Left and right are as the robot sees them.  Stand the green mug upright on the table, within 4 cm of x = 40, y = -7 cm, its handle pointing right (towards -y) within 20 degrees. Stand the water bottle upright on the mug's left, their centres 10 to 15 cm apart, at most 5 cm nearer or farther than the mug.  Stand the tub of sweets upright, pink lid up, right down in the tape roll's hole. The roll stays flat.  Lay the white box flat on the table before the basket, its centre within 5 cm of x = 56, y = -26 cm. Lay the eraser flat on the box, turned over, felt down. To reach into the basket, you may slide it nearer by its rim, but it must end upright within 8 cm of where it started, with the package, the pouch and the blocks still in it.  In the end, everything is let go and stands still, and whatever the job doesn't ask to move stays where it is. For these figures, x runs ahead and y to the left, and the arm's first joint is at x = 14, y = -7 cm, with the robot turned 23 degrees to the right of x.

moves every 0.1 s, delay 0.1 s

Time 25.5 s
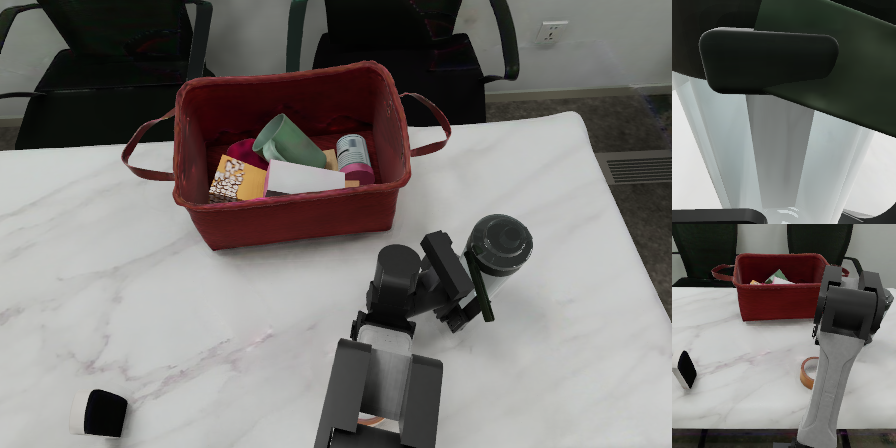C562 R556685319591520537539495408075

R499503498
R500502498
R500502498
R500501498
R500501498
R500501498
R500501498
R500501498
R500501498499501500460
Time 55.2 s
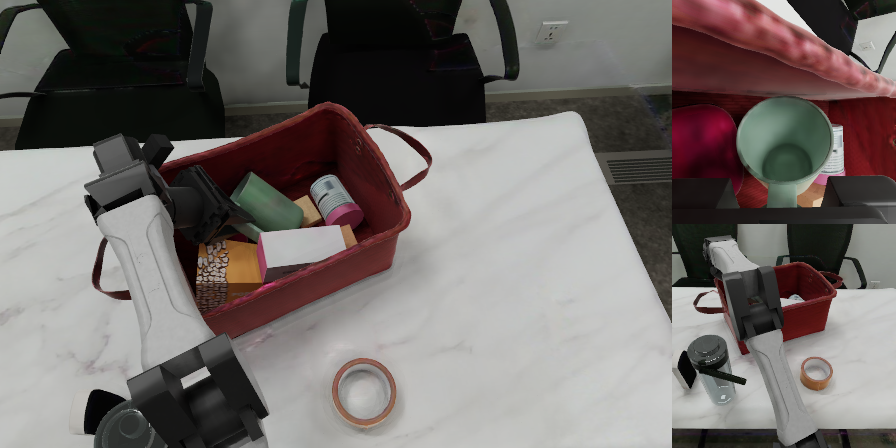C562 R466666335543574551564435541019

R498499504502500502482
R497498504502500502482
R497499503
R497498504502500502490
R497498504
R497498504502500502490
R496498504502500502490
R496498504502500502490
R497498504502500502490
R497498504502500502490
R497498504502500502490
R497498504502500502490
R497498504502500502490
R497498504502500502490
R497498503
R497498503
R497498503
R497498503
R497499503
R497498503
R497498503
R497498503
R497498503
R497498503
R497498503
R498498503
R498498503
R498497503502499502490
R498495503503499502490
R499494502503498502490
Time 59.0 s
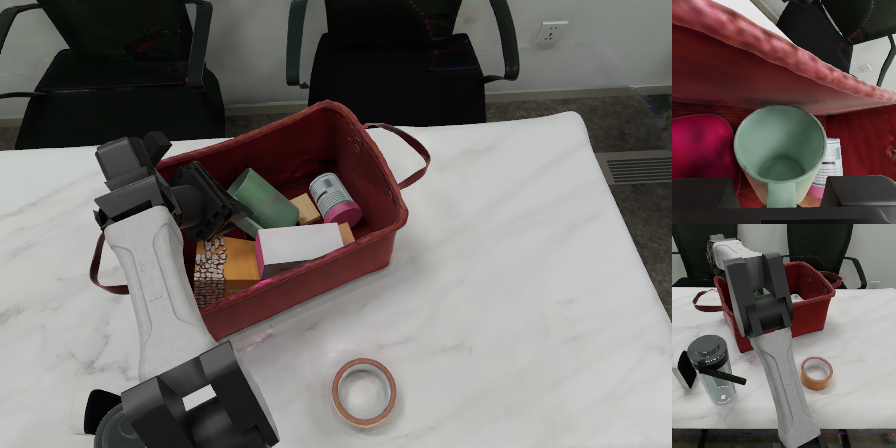C562 R465664338531571563567436538018

R521469488511490501490
R528462484514486501490
R533459481516483500490
R537452470509476491490
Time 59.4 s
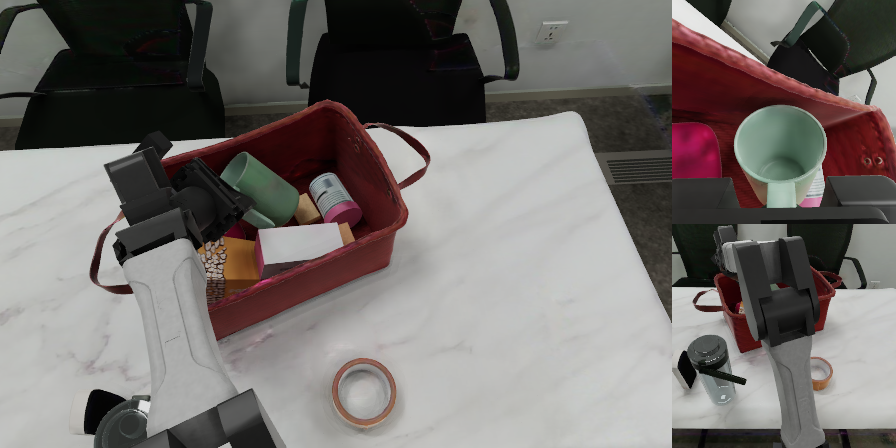C562 R470653337516557581568435533018

R536447461502471481490
R530446454497468473490
R526448449494466469490
R524455443492469471490
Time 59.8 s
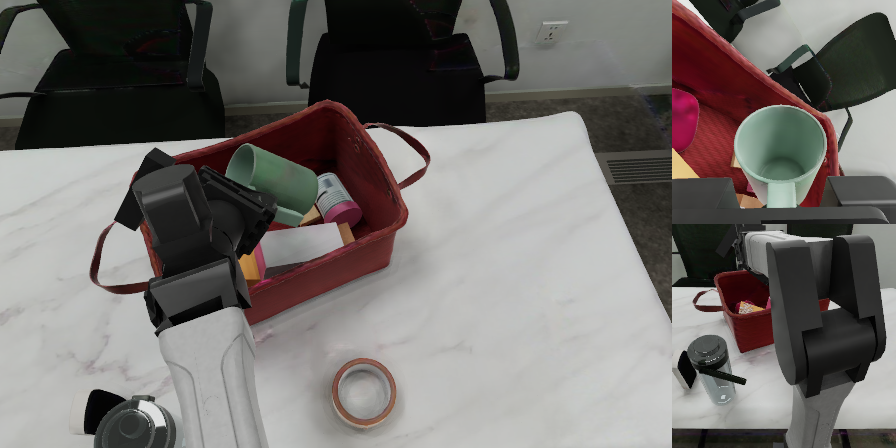C562 R481632324501555584544425549018

R524461441493472474490
R524469438493479482490
R524474435494484489490
R523486432490486496490
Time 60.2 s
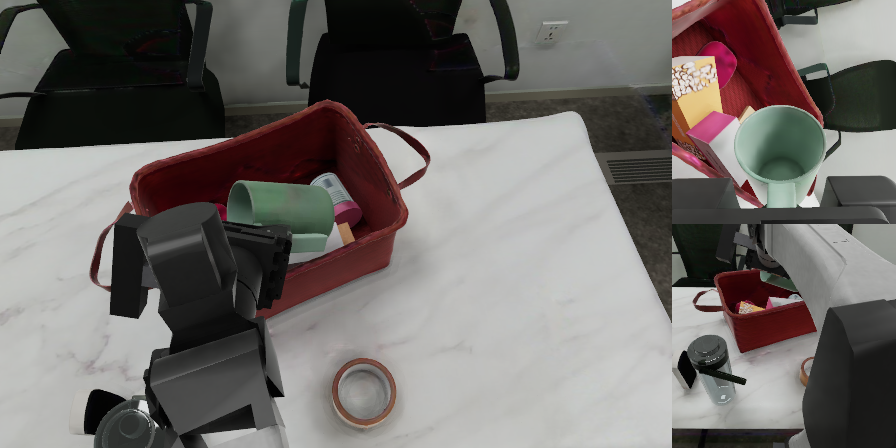C562 R489619303492563577516424563018

R521494431487487501490
R509517442478484504490
R497533456472479507490
R485554471467475511490
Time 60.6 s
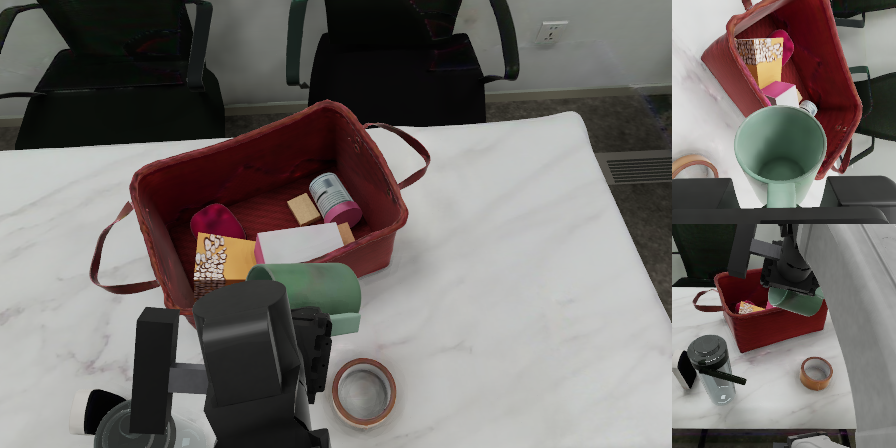C562 R496622280481579558510443582018

R479568480464474514490
R475568487468474519490
R474568485469476522490
R475559486474479524490
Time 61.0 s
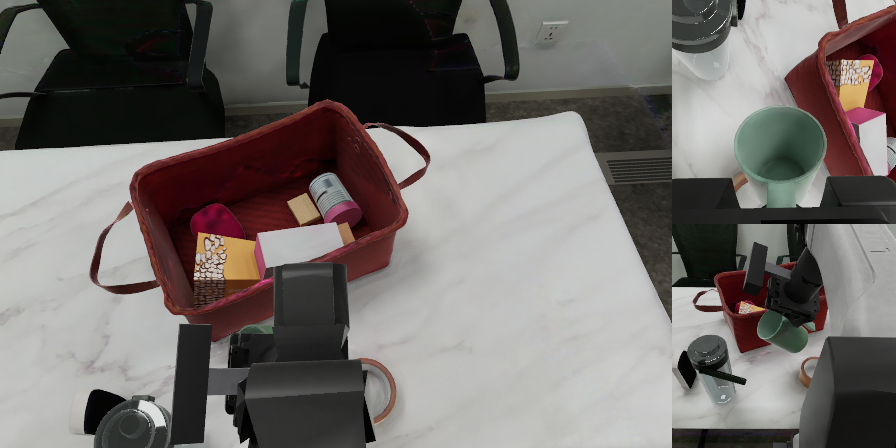C562 R491642275457588519497477597018

R476551487478482525490
R479544488482486525490
R481541489485488524490
R485537491489489518490
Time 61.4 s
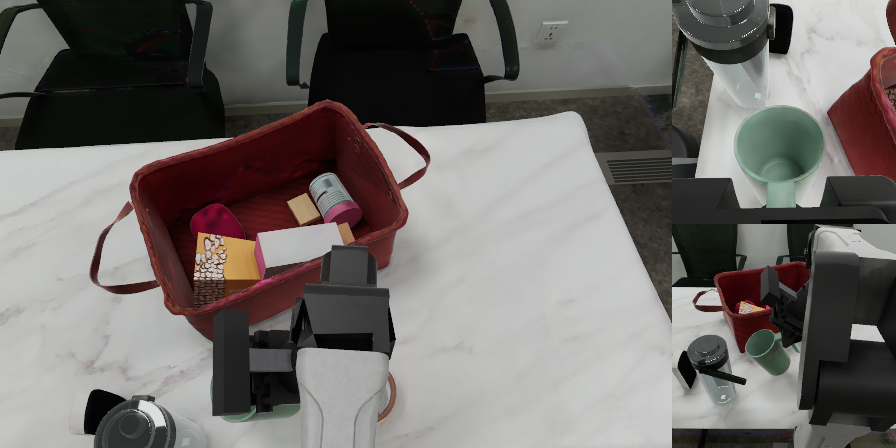C562 R485657274436576495486495599018

R488535492492490513490
R493529493495491508490
R496525493496492505490
R499520493497494502490
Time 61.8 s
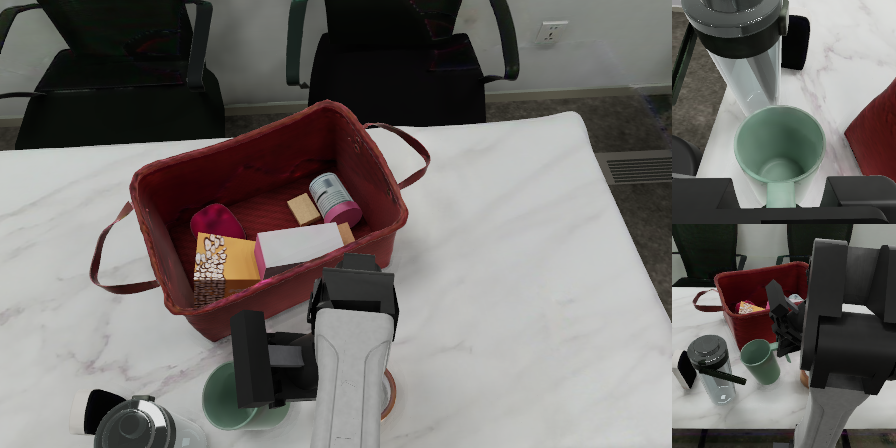C562 R482664274429569485477497597018

R500517491496496501490
R500513490495498501490
R500512489494499500490
R500512489494499500490
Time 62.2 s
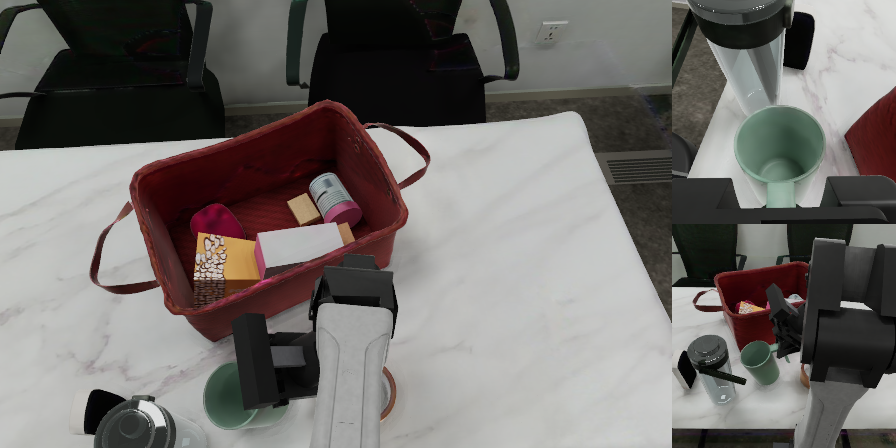C562 R482666275429569485475495597018

R501511489494499500490
R501511488494499500490
R500511489494499500490
R501511489494499500490
R501511489493500500490
R501511489494500500490
R501511489494500500490
R500511488493500500490
R500511488493500500490
R501511488493500500490
R501511489494500500490
R501511489494500500490
R500511488493500500490
R501511488493499500490
R501511488493500500490
R501511489494500500490
R501511489494500500490
R501511489494499500490
R501511488493499500490
R501511489494500500490
R501511489494500500490
R501511489494500500490
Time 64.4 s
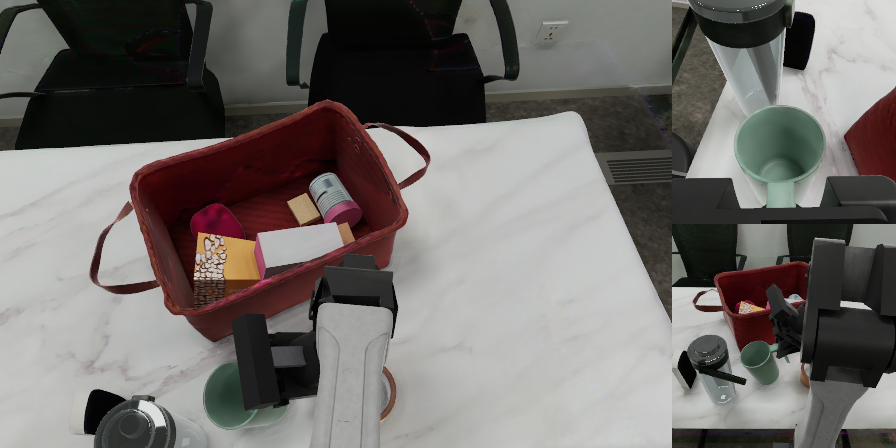C562 R482666275429568485474495597018

R501514483491500500490
R501517479488499499490
R502519477487499499490
R502519479488499498490
R503519479488499498490
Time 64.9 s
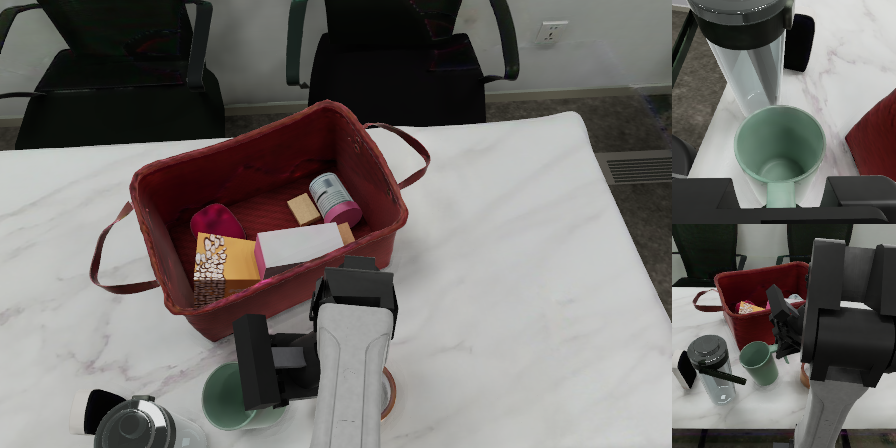C562 R481666274427567484475495597018

R504518480489499498490
R504518481489499497490
R504518481489498497490
R504513488493498497490
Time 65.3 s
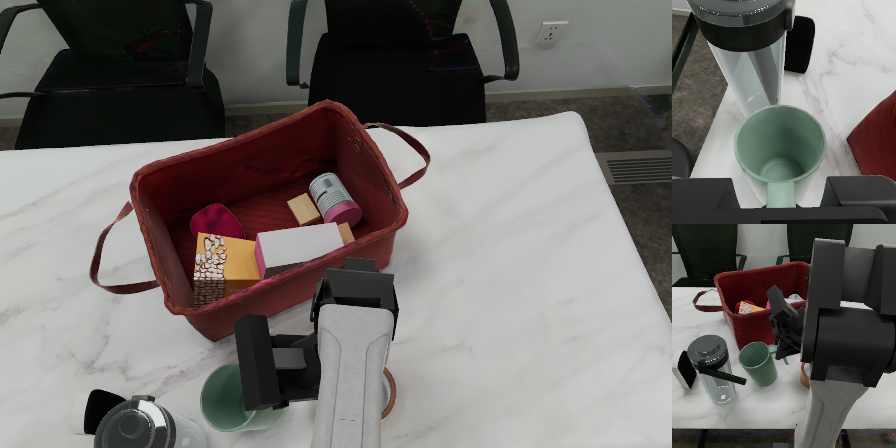C562 R481666274427566484476496597018

R504508494496499497490
R504509494496499497490
R505509493496499497490
R505509493496499497490
R504509492495499497490
R504509492495499497490
R504509492495499497490
R504509492496499497490
R505509492495499497490
R505509492495499497490
R504509492496499497490
R504509493496499497490
R504509492495499497490
R504509492495499497490
R504509492495499497490
R505509492496499497490
R505509492496499497490
R504508493496499497490
R504508492495499497490
R504508492495499497490
R504509493496499497490
R504509494496499497490
R505509493496499497490
R505509493496499497490
R504508493496499497490
R504509493496499497490
R500503492497500500490
R497498491498500503490
R496498489498500503490
R495499488497500504490
R496500488497500503490
R496500488497500502490
R497500489497500502490
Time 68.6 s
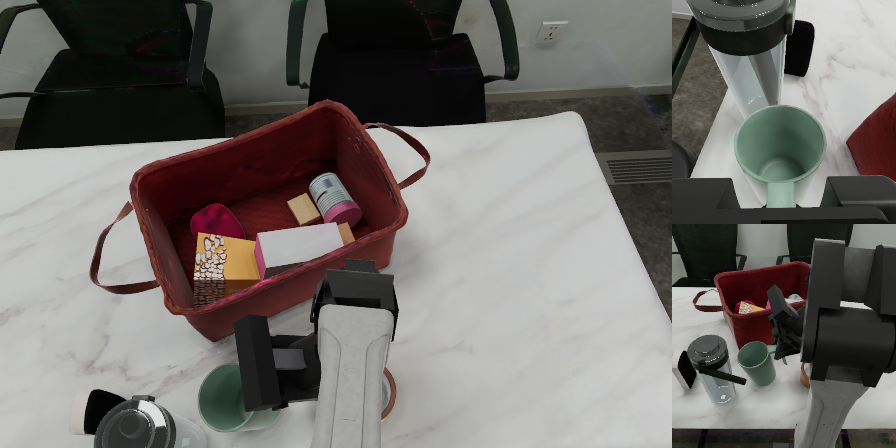C562 R480666274426565484476495597018

R498500489497500502490
R499501492498500501490
R500503494
R500503494498500500529
R500502493498500500529
R500502493498500500526
R500502493498500500505
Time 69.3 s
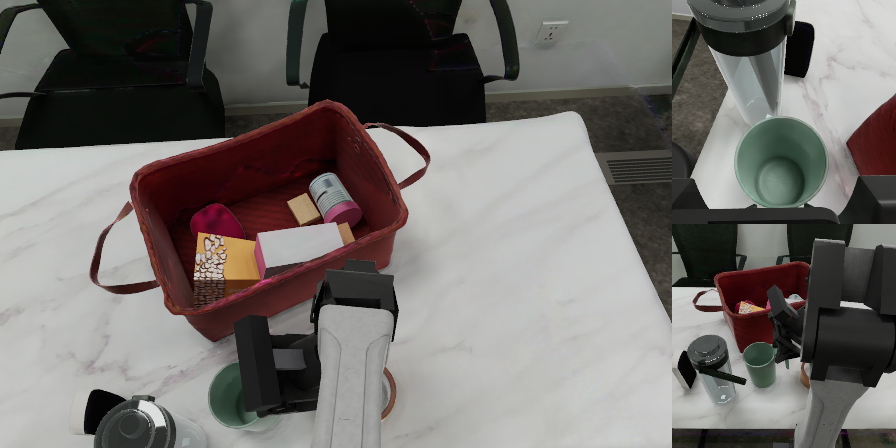C562 R480666274425565484476495597048

R500502493
R500502493
R500502493
R500502495
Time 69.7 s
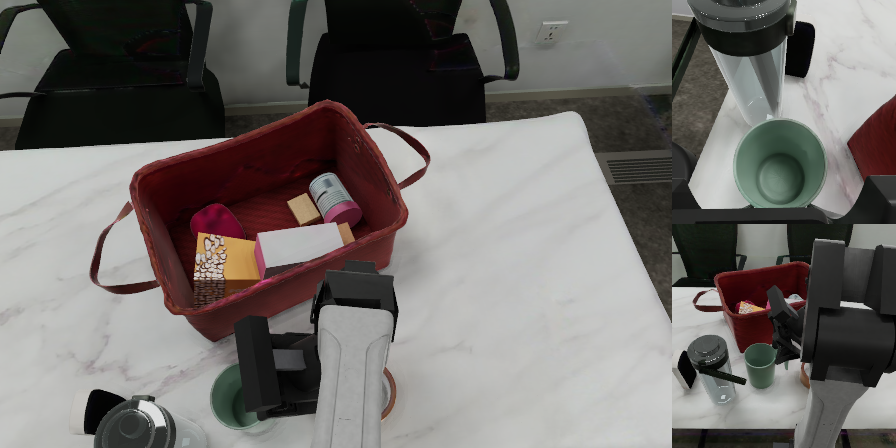C562 R480667273425565484476496597046

R504493499501503500500
R507484503503506500500
R513474505504511500500
R517468508503515500500
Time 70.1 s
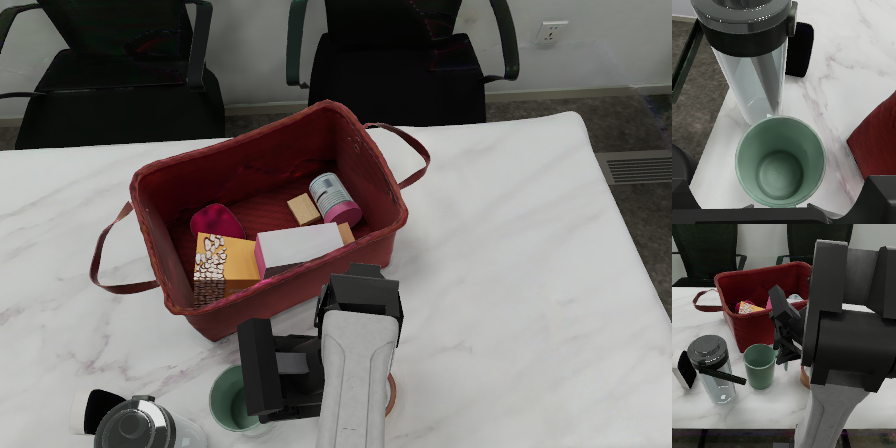C562 R482664272425565488480494598046

R518465522501520496500
R517464534499523493500
R514465544496527492526
R515467549493531491526
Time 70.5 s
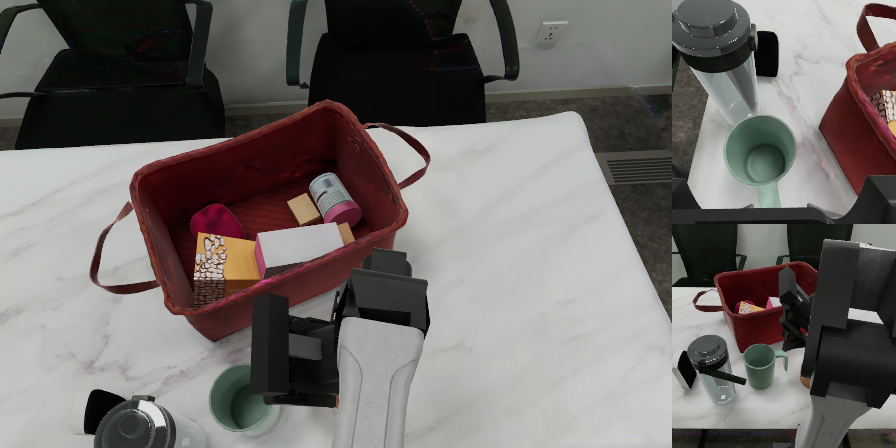C562 R486653280427568506500492600057

R514469554491534491515
R511472556490536493500
R510479561491540495500
R511484565493543496500
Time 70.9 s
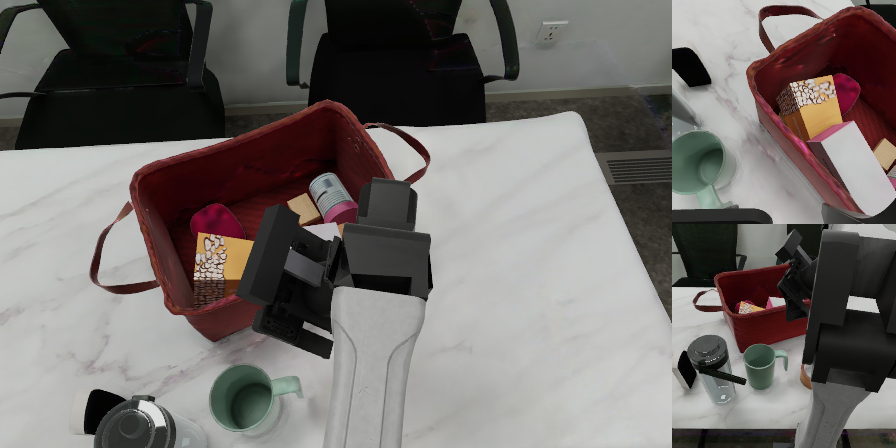C562 R490642300437572529532490594072

R511496567491545500500
R511507567489547503500
R510521568488547505500
R508529568489546505500
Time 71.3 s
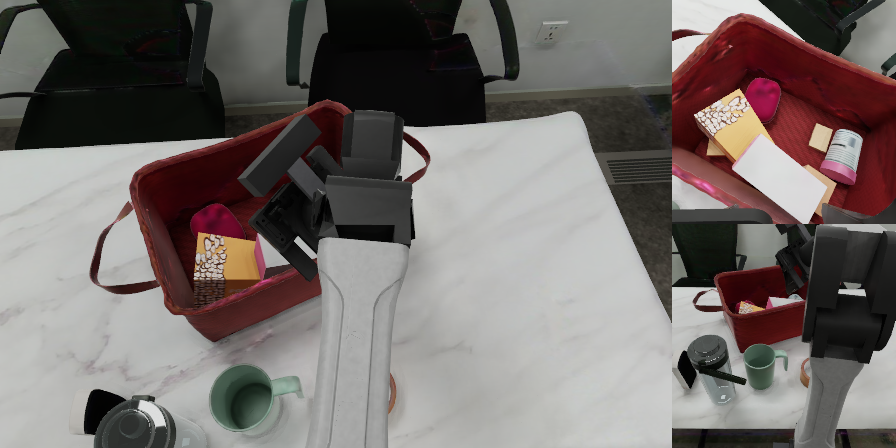C562 R492641322453573550567492574072

R507537564493538499500
R507542560497530493500
R507544552500520487500
R508544546502512482500
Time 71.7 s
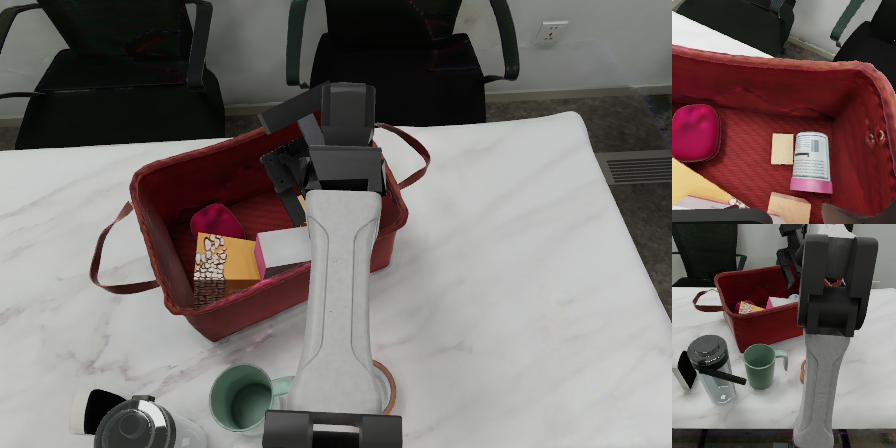C562 R493653341472576559586492551072

R509541535502507481500
R509538529502503482500
R509531520502502486500
R509528514501501490500
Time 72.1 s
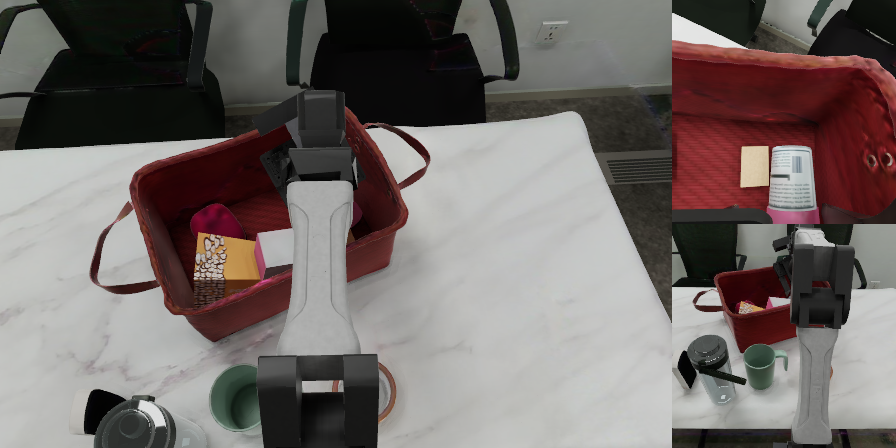C562 R494664350486577562585478547072

R507525507499501493500
R504528501497500495500
R502528500496500496500
R501525499495500497500
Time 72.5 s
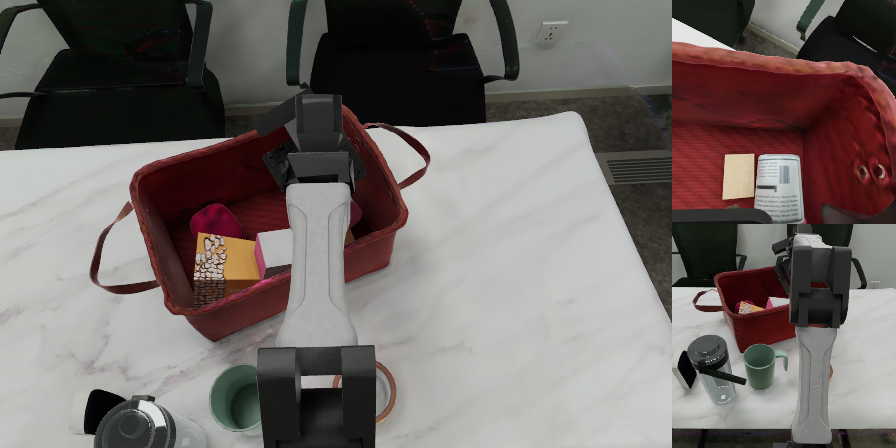C562 R496666352489576564585473546072

R501521500496500497500
R501520500496500497500
R501520500496500497500
R500520500496500497500
R500520500496501498500
R500520500496501498500
R500520500496501498500
R500520500496501498500
R500520500496501498500
R500517500497500498500
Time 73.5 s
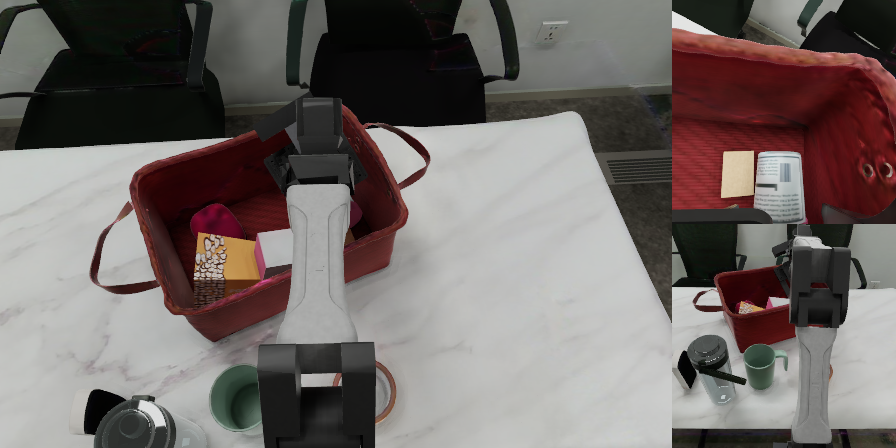C562 R496669352490577563584473546072

R499509500
hold
R498498501
R499498501
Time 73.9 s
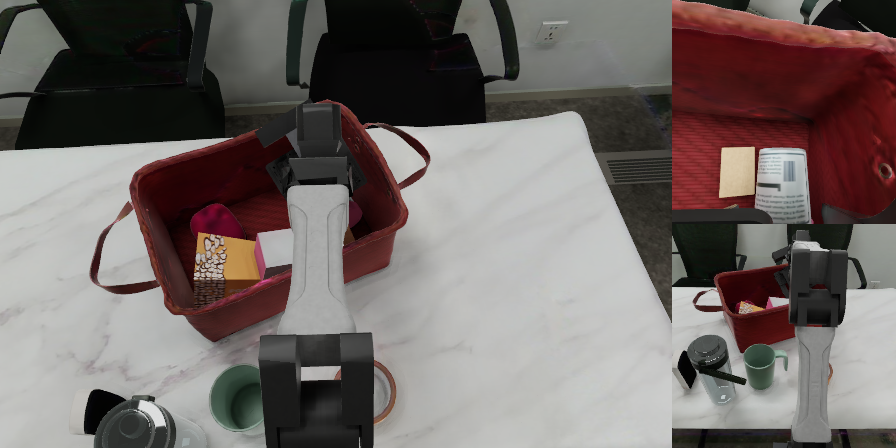C562 R496671352491578561584473547072

R498498501
R498498501
R498498501
R498498501
R498498501
R498498501
R499498501
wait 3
R502504502
R505509502501500499500
R508519502501500498500
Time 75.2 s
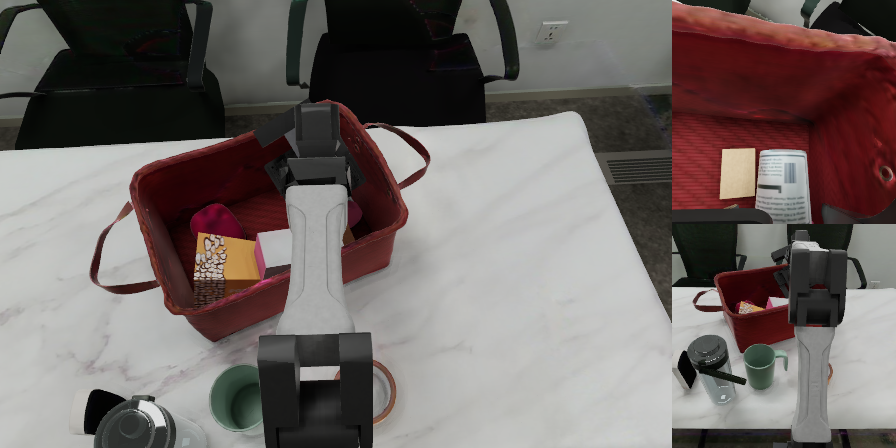C562 R496671353491577563584472546072

R511528499
R511525497498500498500
R510522497
R511520498
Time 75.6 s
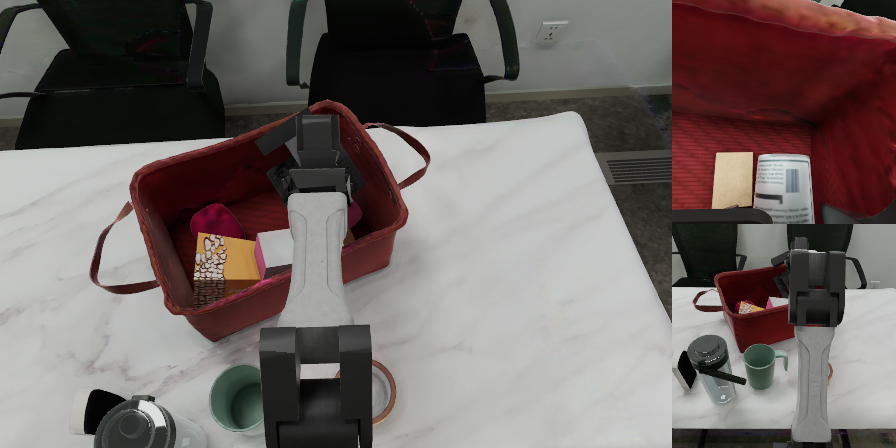C562 R497677354491577564583470548072

R512519499499501498500
R513519498
R513518497
R512516497
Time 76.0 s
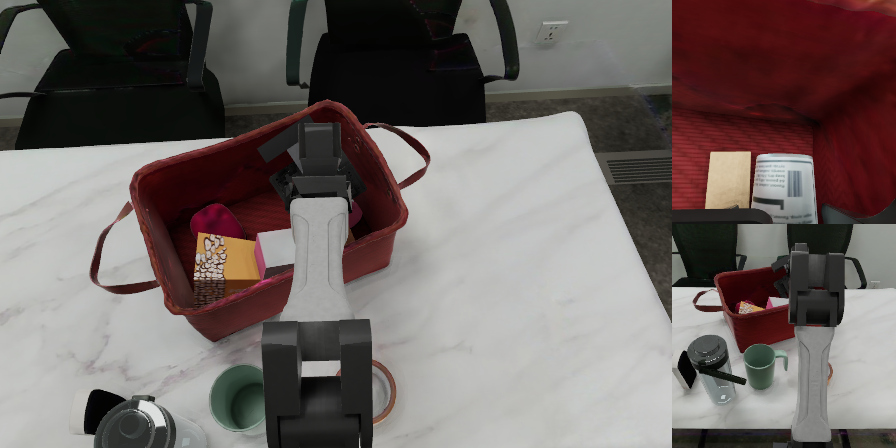C562 R498681354492576564582469548072

R511512497
R510509497
R509508497
R508508497
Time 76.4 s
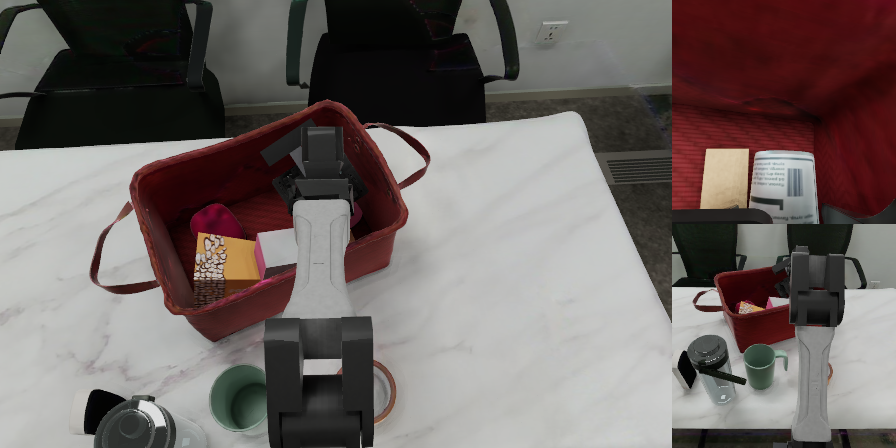C562 R498682354492576564582469548072

R505508497
R503508496498500500500
R502507497
R503507497
R503507497
R504507497
R504507497
R505507497
R505507497
R503506497
R502506497
R502506497
R502506497
R503506497
R503506497
R502504498
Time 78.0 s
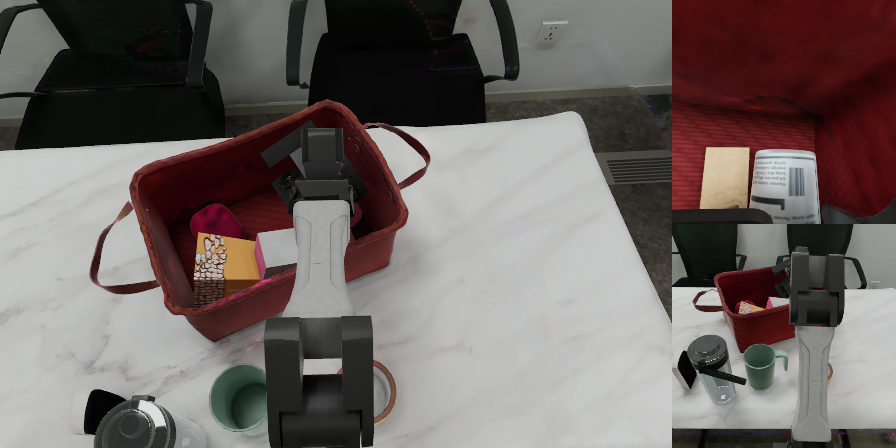C562 R498683354492577563582469548072

R502503499
R502503499
R502503499
R502502499
R502502499
R502502499
R502502499
R502502499
R502502499
R502502499
R502502499
R502502499
R501501500
R500501501
R500500501500500500460
R500500501500500500460
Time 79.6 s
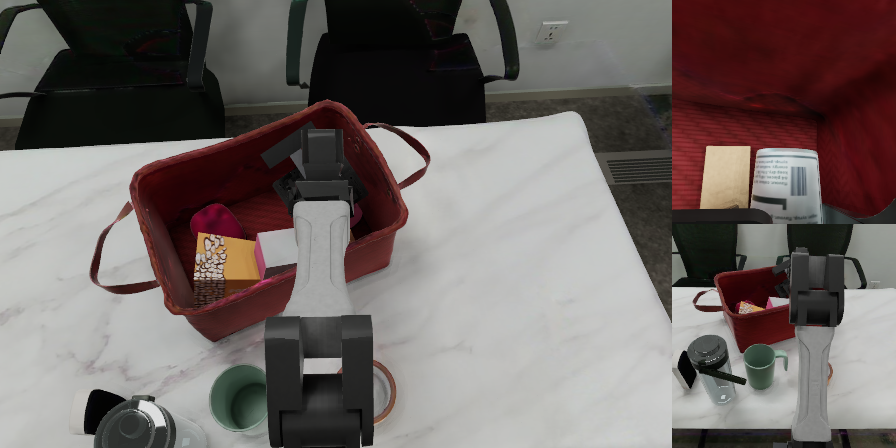C562 R499684354493577563582469548059

R499500501500500500460
R499499501500500500460
R499500501500500500460
hold
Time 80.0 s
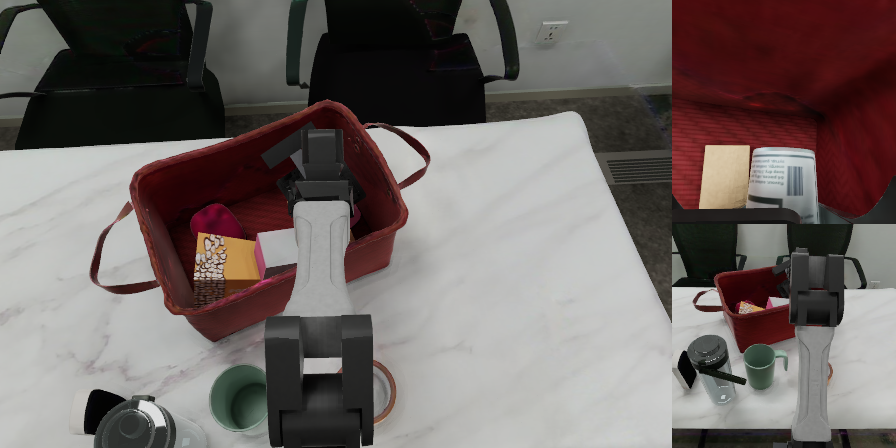C562 R499684354493577563582469548058

R498490506502500501490
R496482511503500501490
R495476513503500501490
R494471515504500501490
R494465517505500501490
R493460519506500501490
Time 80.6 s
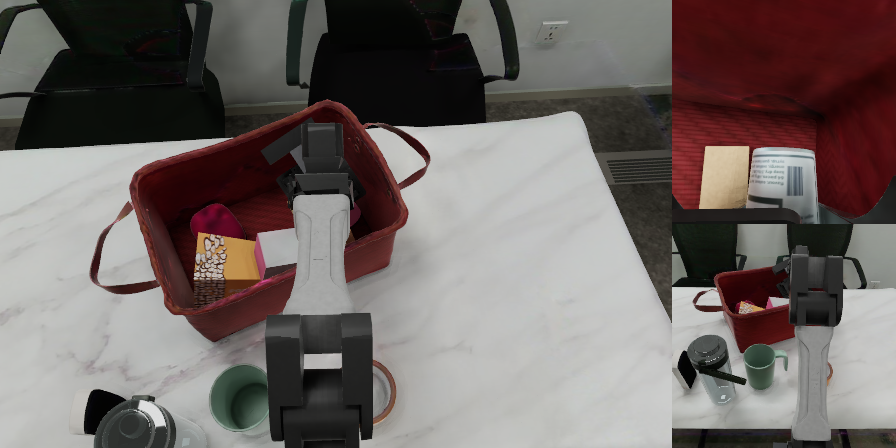C562 R499682354493579560582470549058

R492451517508502502490
R491445514509503504490
R492435502509508510490
R493426492511511515490
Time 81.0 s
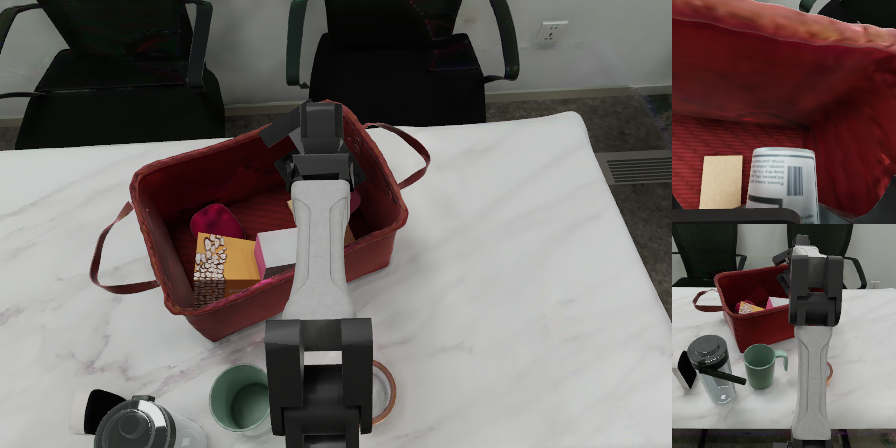C562 R498674356493579561584471547058

R496411479512516522490
R498392469515520527490
R504387459515524533490
R506395450513525537490
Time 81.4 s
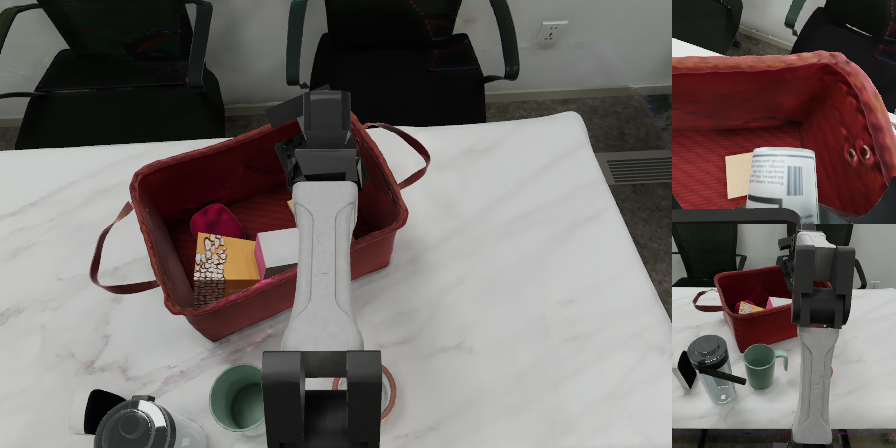C562 R498655348489572568595487529058

R506416442507525540490
R504433438502525543490
R502450437497524544490
R500459436495524544490
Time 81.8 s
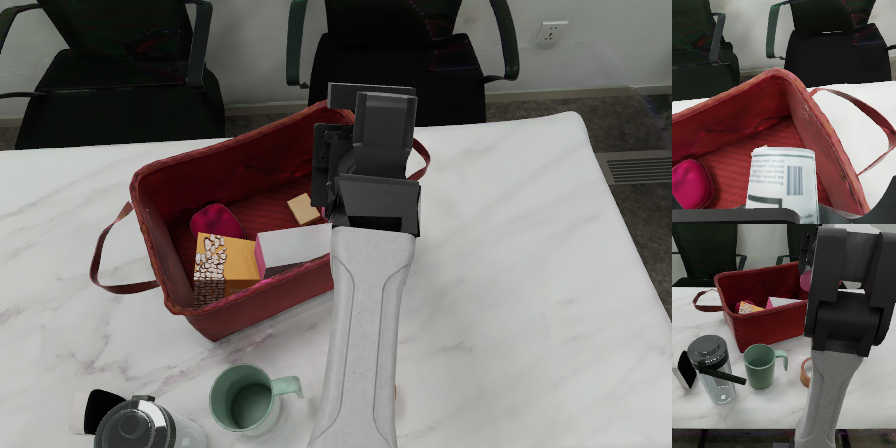C562 R502637330485566573598522500058

R498468438493524543490
R497474439492524542490
R496481445491524541490
R495486449490524539490
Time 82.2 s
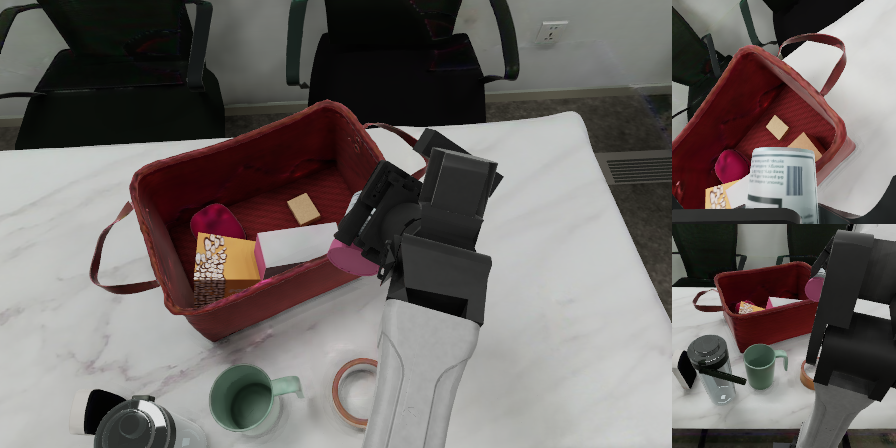C562 R505634311479569569577555469058

R494492454488525538490
R493495458488525537490
R493496464488526536490
R493497468487526536490
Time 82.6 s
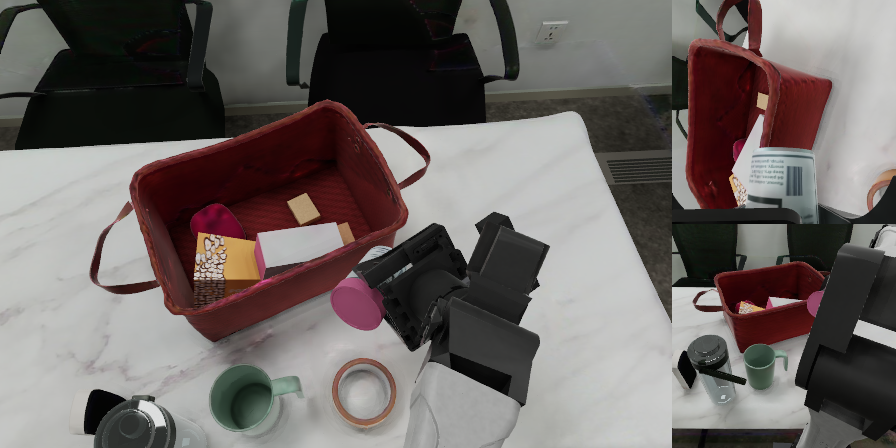C562 R506638297472573563541568439058

R493498472487527535490
R494499474487528535490
R495500476487528534490
R495499478486528534490
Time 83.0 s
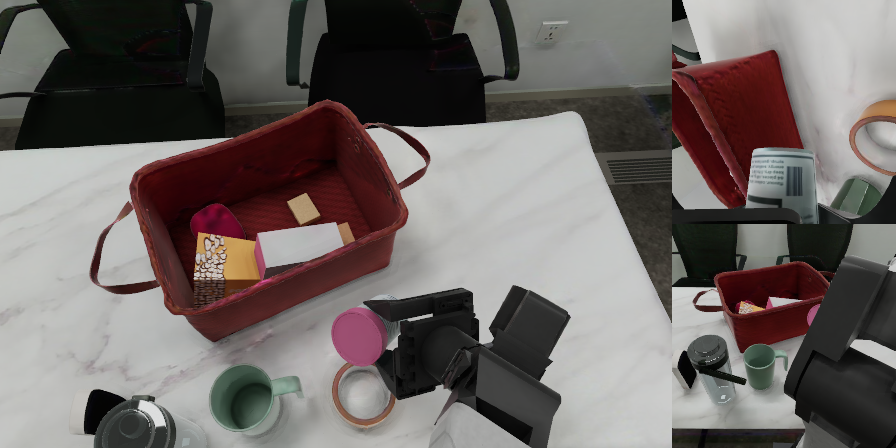C562 R507644288465574557497560420058

R496501481486529534490
R496502483486529533490
R497502485486527531490
R497501487487526530490
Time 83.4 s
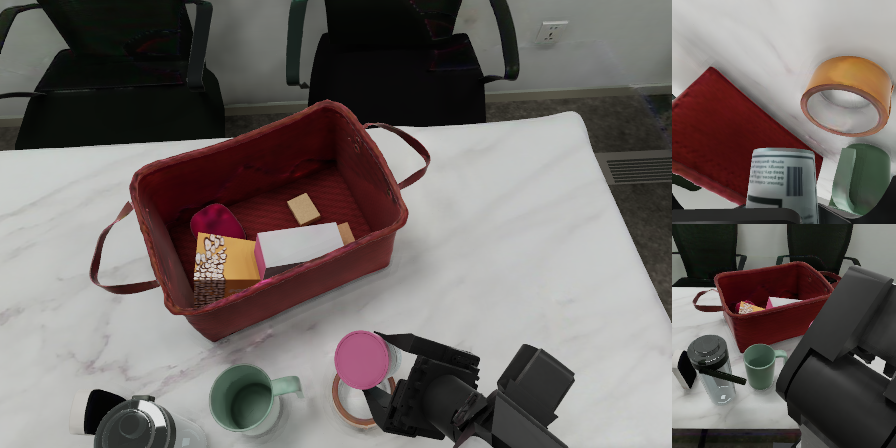C562 R507650282457573553456535417058

R498499490490523525490
R498498491492521522490
R498498494495517518490
R498500496496514515490
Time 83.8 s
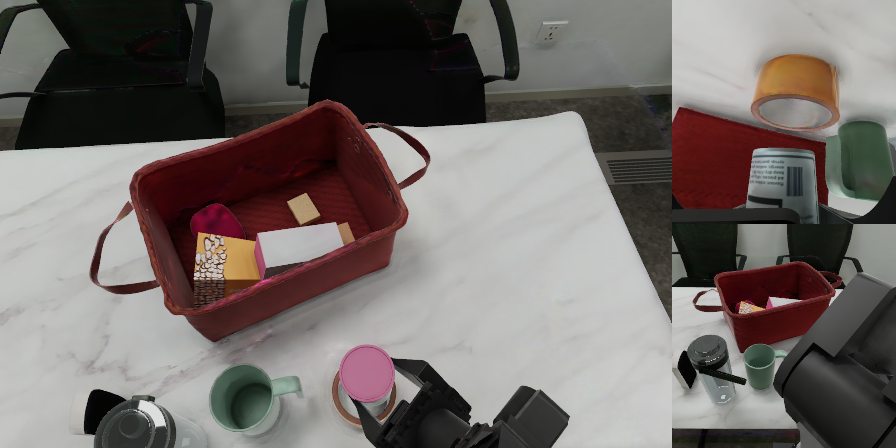C562 R508655279451570552434510426058

R499501499498510511490
R501501502501507507490
R502497504502505504490
R501494504502503503490
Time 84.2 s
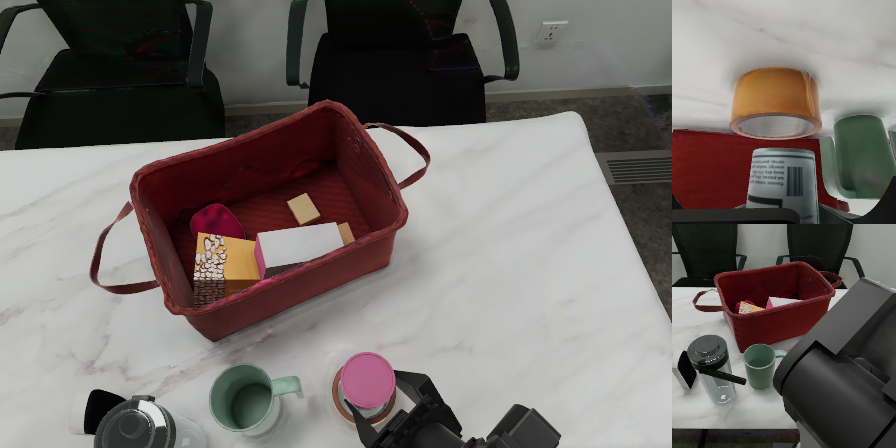C562 R508659278450568553428501430058

R501492504503502502490
R501491504503502502490
R501491504503502502490
R501491504503502501490
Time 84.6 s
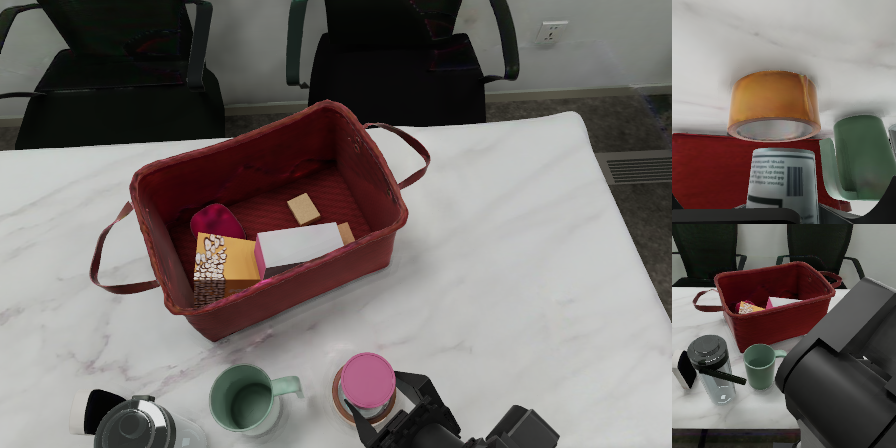C562 R508659278449568553428500431058

R501491503504502501490
R501491503504502501490
R501491503503502501490
R501491503503502501490
R501491504504502501490
R501491503504502501490
R501491503503502501490
R501490503503502501490
R501490503503502501490
R501490503503502501490
R501490503503502501490
R501490503503502501490
